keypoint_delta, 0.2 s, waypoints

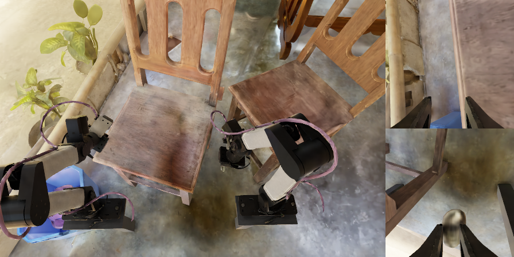R 128 897 314, -26 96 -4, 96 26 -9, 14. L -380 818 418, -4 76 65, 84 38 -39, 30. Camera 1367, 0 88 47, 100 0 0

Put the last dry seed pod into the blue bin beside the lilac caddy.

R487442516492497495480495481 L536492508518489512538463536
